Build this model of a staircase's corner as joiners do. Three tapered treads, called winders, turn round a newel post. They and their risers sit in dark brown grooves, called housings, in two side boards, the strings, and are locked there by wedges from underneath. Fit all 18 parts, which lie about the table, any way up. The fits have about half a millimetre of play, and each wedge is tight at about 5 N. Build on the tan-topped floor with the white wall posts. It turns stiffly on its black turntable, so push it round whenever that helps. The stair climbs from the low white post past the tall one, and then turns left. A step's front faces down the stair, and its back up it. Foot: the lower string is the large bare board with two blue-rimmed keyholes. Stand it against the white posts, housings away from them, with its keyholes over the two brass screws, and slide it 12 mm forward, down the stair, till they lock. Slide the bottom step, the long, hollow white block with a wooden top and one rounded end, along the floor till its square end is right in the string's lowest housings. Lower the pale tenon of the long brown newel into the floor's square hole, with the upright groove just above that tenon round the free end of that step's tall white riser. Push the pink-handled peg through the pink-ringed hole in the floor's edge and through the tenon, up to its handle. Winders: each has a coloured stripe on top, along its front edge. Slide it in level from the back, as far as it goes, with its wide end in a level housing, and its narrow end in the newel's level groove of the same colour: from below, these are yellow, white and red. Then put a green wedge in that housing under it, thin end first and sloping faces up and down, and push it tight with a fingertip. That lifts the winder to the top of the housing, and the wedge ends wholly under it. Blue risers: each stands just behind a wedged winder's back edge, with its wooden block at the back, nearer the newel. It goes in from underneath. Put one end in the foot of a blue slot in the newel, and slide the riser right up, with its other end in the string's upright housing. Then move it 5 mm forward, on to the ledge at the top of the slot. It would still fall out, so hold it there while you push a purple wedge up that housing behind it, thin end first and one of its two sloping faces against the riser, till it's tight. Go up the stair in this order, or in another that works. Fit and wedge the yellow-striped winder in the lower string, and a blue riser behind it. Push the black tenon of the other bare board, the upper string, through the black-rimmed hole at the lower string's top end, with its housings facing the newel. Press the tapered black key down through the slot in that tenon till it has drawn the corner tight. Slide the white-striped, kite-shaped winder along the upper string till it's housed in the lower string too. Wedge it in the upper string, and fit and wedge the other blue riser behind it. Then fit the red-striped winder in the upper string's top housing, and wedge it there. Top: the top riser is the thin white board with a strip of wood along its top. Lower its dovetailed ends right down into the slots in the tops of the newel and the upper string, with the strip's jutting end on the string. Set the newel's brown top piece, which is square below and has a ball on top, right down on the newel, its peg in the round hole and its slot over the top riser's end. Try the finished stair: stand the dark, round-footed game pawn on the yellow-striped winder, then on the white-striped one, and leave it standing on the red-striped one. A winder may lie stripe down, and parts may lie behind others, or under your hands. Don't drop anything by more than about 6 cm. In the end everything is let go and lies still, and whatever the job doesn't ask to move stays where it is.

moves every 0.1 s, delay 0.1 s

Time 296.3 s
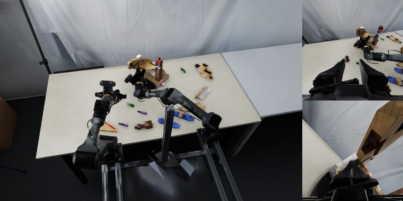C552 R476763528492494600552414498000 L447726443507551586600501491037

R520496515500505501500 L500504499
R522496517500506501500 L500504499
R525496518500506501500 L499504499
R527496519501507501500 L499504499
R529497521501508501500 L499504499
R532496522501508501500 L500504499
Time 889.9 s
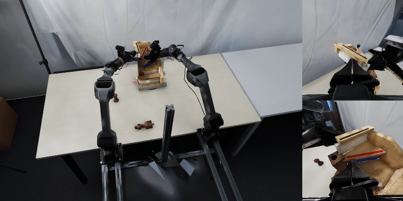C552 R489737528421550535540500592000 L474728531563511577577474441000

L499508501
L499506501
L499504501
L499503500
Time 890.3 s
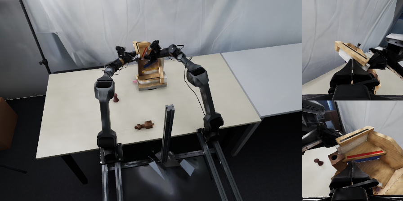C552 R489737528421550535540500592000 L474729531563511577577474442000

L499502500
L499502500
hold
hold
L499502500
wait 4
R498500501
R497500501
R495500501
R494499501
R494498502
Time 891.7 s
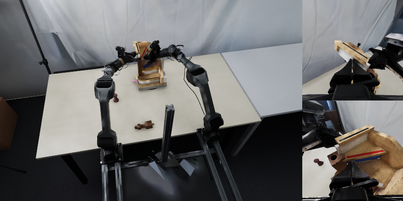C552 R488737528421551534540501591000 L474730531563512577577474441000

R494497502
R495498501
R496498500
R496497500
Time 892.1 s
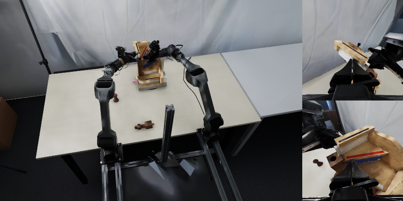C552 R487737529421551535541501591000 L474730531563512577577474441000

R496498500
R499498498
R501498497
R503498497
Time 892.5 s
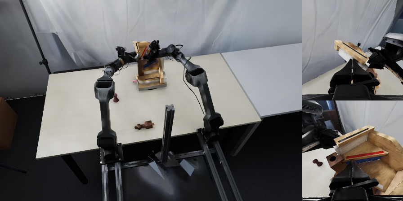C552 R488738529421551535541501591000 L474730531563512577577474441000

R505495497
R504492499
R503491500
R502492501
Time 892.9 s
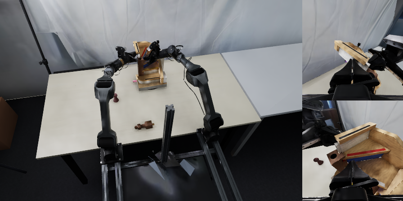C552 R488739528421552534540501592000 L474730531563512577577474441000

R502493501
R502493501
R502493501
R502493501
R502493501
R502492501
R502492502
R502492502
R502492502
R501492502
R501492502
R501493501
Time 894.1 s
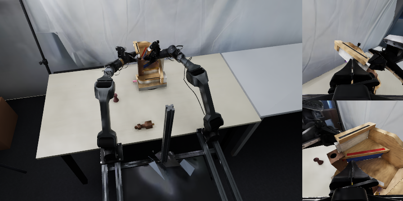C552 R489739528421552534540501592000 L474730531563512577577474441000

R501493501
R500493501
R500493501
R501493501
R500493501
R500493501
R501493501
R500493501
R500493501
R500493501
R508489497 L495499495
R516484494 L491498490
R527479490501500501540 L489500483
R533477487501500500540 L488498478501500501500
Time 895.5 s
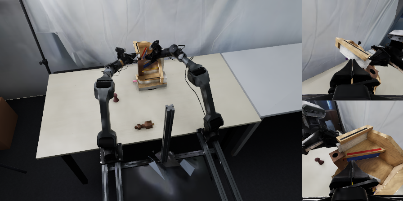C552 R493735527421551535541500591012 L471733529562515577578474443000

R528482487500499500540 L491496479
R525488485499500498527 L494502476501500501500
R523494483498501497513 L496510471500499503500
R523497481498502496500 L497515469500498504500
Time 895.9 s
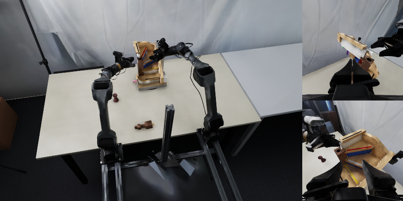C552 R502729523422551537543500590058 L469737520561519577579476444000

R522505481498504493500 L499518469499498505500
R521512482498507490500 L501519470499498505500
R520517483498509488500 L502520470499497505500
R519518481500510488500 L507523473499497506500
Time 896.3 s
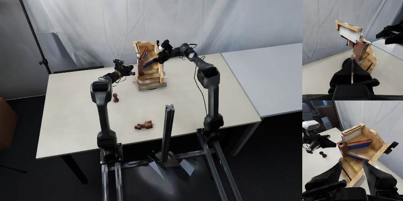C552 R510730517430559541549497587058 L468746509558526578582480446000

R520517479501510488500 L513526477499496507500
R521516479502511488500 L516527479498496507500
R515511486502507492500 L511516487499497505500
R516510484504507492500 L510516487499497505500
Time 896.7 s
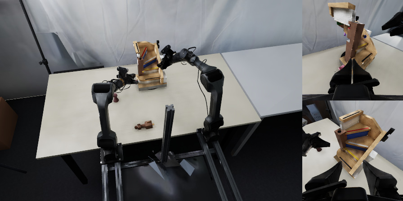C552 R516735510441566547556491582058 L472755502554533578584485448000

R520510480506507491500 L513519486499497505500
R524511475508508490500 L516526482498496507500
R517507482506505493500 L512519487499497505500
R516505480508504494500 L511521487498497505500
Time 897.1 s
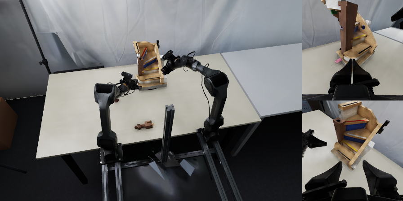C552 R522738503452568555561481577058 L476763496549539578586490451000

R517505474510503495500 L513525485497496506500
R521505468513503494500 L516532481496496507500
R514504478510501495500 L511524487497497505500
R505504476512497498500 L511526492498497505500
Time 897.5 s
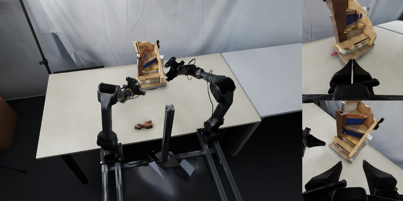C552 R529740493459564565562468571058 L481772490543546578588497453000

R498505470514493500500 L515529495498496505500
R497504476511493500500 L513523497498497504500
R484505482510490502500 L511516508
R472506485511487504500 L510511519
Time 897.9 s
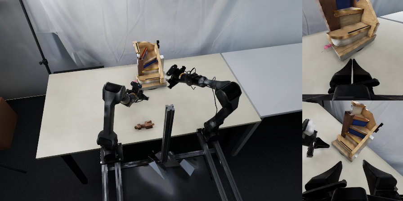C552 R529742485455556569558459571058 L485781488539551577589500455000

R475506488508488503500 L507506519
R471509483505486504500 L503501519
R468512479503484504500 L500497518502498498500
R473512481502486504500 L499496516502498498500
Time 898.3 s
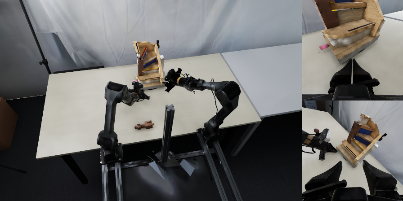C552 R520743481443548567549455575058 L486783494538550578590500456000

R473513476499486504500 L495492516503497497500
R473515471498484504500 L492489516504495497500
R474515470497485503500 L491488516504495496500
R476516466495484503500 L489485517505494496500
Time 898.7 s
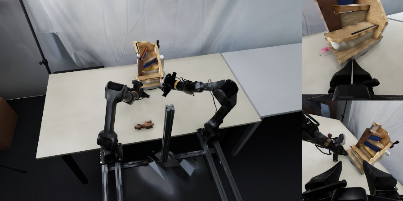C552 R511746473430544556539458582058 L486783496537549579590500457000

R477517463494483503500 L486481521506492495500
R480517465493485502500 L484480522506492494500
R482518462492484501500 L484480522506492494500
R484518459491484501500 L484479522506491494500
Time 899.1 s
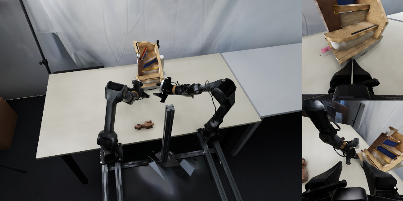C552 R505749464422544543528463589058 L486783496537549579590501457000

R487518462491485501500 L483479523506491494500
R489518460491485501500 L483479523506492494500
R491518457489484500500 L483478524507492494500
R493517460490486499500 L482478524507492494500
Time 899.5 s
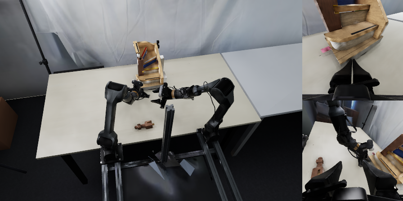C552 R500753450414545524513473595058 L486783496537549579590501457000

R495517458489485498500 L480477526507492494500
R497517456488485498500 L477477529507492494500
R499516461489487498500 L477476530507492494500
R501519459488487498500 L474475532508492494500
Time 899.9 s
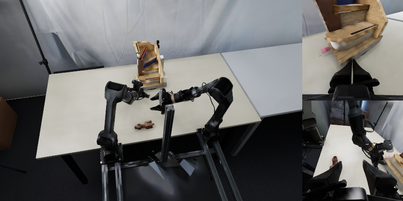C552 R499757438412548506497484599058 L485783496538550578589501455000

R502521458487486497500 L472474535508492493500
R503518465489488497500 L472474535508491493500
R502527474492491498500 L472472537508491493500
R501535482494494498500 L474471537509492493500
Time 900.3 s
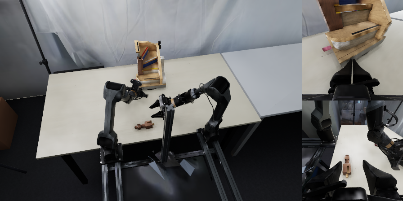C552 R499762427413549490486495599058 L482783498538550578589501455000

R501536486496495499500 L477471536509493492500
R501531492498498500500 L480470536510494493500
R502525496 L484469534510495493500
R502522498 L487469532510496493500
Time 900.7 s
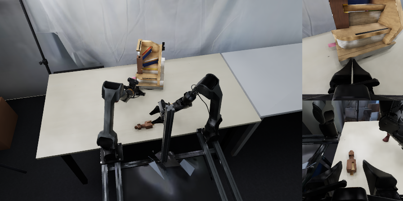C552 R499772425414549486483498598058 L477783502537550579590501457000

R502518498500500499500 L490469530510497493500
R502515498 L492468529510497493500
R502514498 L494468527510497494500
R502510497 L496468525510497494500
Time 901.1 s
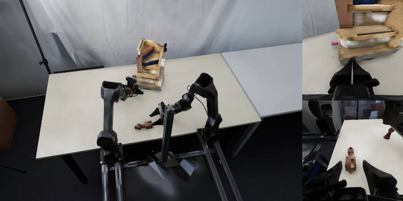C552 R499777425414549486483498599058 L475783504537549579590501457000

R502507497 L496468526510498494500
R502505496 L496468528510498494500
R503504496 L495467530511499494500
R503504496 L496467529511499494500
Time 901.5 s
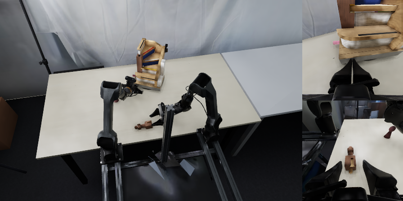C552 R499778425414549486483497598058 L473783505537550579590501457000

R502504496 L498467526511499494500
R502504497 L501467523510498494500
R502504497 L502467522510498494500
R502504497 L502467521510498494500
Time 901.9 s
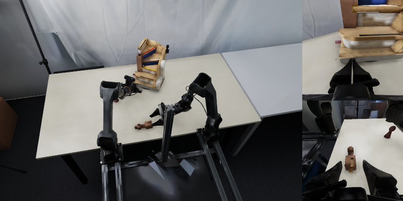C552 R500778425414550486483497598058 L472783507537549579590501457000

R502504497 L502467521510499494500
R502504497 L503467521510499494500
R502503497 L503467521510498494500
R502503497 L502467521510498494500
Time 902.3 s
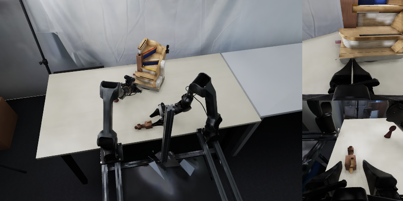C552 R500778425414550486483498598058 L472783507537549578590501457000

R501502498 L503467521510498494500
R501502498 L503467521510498494500
R501501498 L503467520510498494500
R501501498 L503467520510498494500
R501501498 L503467521510498494500
R501501498 L503467520510498494500
L503467520510498494500
R501501498 L503467520510498494500
L503467520510498494500
L503467520510498494500
L503467520510498494500
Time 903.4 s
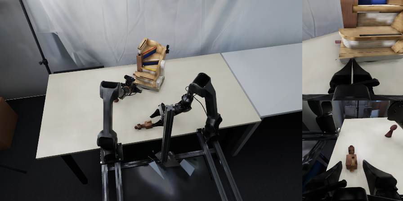C552 R500779424414550486482498598058 L472783507537550578590501457000

L503467521510498494500
R496503499 L500478510507499495500
R492506498 L497487500503499497500
R489506498 L495494493501499498500
R490503500 L496495493
R487504500500500502500 L495495488
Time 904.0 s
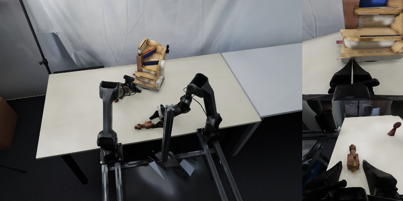C552 R498781423415551485482499598058 L471783505537550578591500458000

R485506500 L495491487502500499500
R484506500 L494487487
R487504501 L496487491503500499500
R489502501 L497488492503500499500
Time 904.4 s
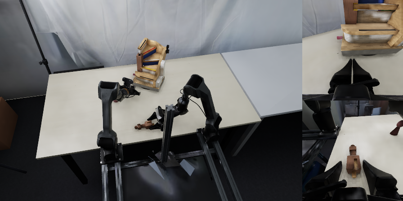C552 R495784422415550485482500598058 L469783501537551578591500458000

R491501501500500501500 L498489494
R492500501 L498489494
R492500501 L498489495
R493500501 L498489495502500499500
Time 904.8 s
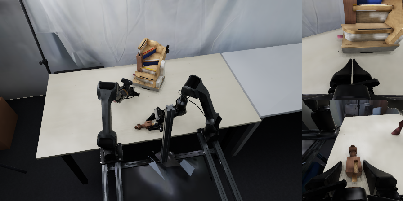C552 R493785422415550484482500598058 L468782497536551578590500457000

R493500501 L498489495
R494500502 L498490497
R495499502 L499492499
R495498503 L500493500
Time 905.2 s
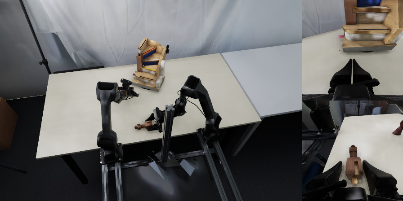C552 R493786421415550484482500598058 L467781496536551578591501458000

R496497502 L501493501
R496497502 L501493501
R496498502 L501493501
R496498502 L501493501
R496498502 L501493501
R496498502 L501493501
R497498502 L501494502
R498498502 L501496501
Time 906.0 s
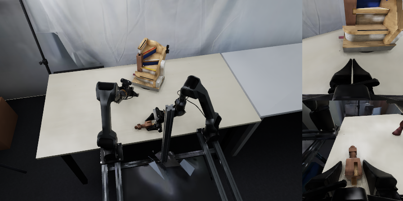C552 R492785422415550484482500598058 L467779496536551578590501457000

R499499501 L501498501
L501498501
hold
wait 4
R499500500500500500465
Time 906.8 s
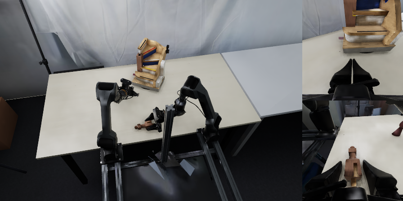C552 R492785422415550485482500598058 L467779496537550578590501457000

R500500500500500500465
R500500500500500500480
R500500500500500500488
R500500500500500500488
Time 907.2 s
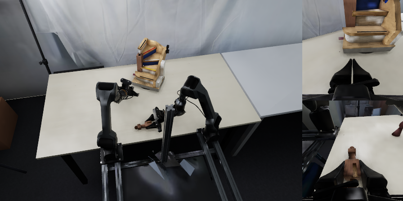C552 R492785422415550485482500598036 L467779496537550579590501457000

R500500500500500500488
R500488501499501500490 L495484504503496498540
R499476502499502500490 L490468509506492497540
R498466513497507502490 L485450511509488494532
R498463522495512504490 L481441511510485492512
R499468528494514505490 L481447506508486492500
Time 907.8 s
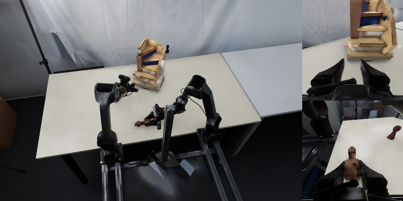C552 R491776425413547489489502599036 L464763500531538587594500466043

R499472528494514506490 L483456502506487492500
R499475529495514506490 L485462500505489493500
R499481521496510504490 L490478499502492495500
R500475526495513506490 L491469495503491493500
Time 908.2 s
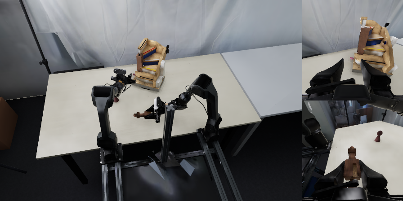C552 R490770433409542498501508600036 L459749501524528593597495477044

R501469532493516508490 L491456492505490490500
R503461538491519511490 L492444487508489487500
R504458539490520512490 L493440483509489485500
R505456536490519513490 L498443477508492483500
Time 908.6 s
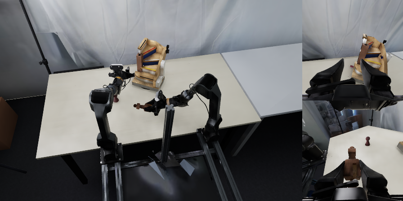C552 R491759444407534513520519596036 L457728498515514598598483488044

R507455534490518514490 L502446472507494482500
R508454530489517516490 L508450467506497480500
R508452527488516517490 L513454463505499479500
R508451522488514518490 L518460459503502478500
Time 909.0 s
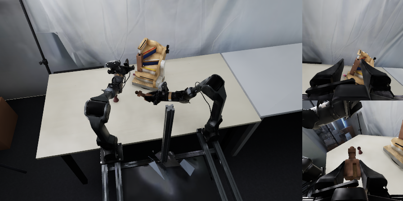C552 R493745453406521528534535588036 L459707487511499599592464489044

R508449518488512518490 L521466457501505477500
R507453512488509517490 L522476460500507480500
R506457507489507516490 L521483464499508483500
R506464504491505514490 L519490470498508486500
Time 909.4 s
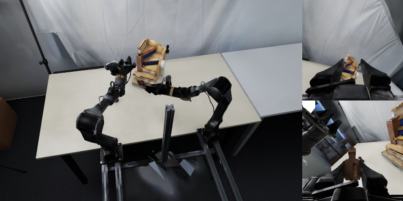C552 R494732457407509536535551579036 L465695475515491598581444482044

R505464500491504514490 L520493469497509487500
R503462495490502515490 L521494467496510486500
R502466494491501514490 L519497472496509489500
R502465491490500515490 L519498470495511489500
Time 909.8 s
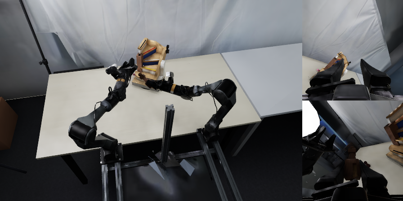C552 R495721457408498540528566569036 L471689462523486596566429474044

R502463488489499515490 L521499467495513488500
R502467489491499513490 L518501473496511491500
R502466486490498514490 L518502471495512490500
R502464482489496515490 L520502467494514489500
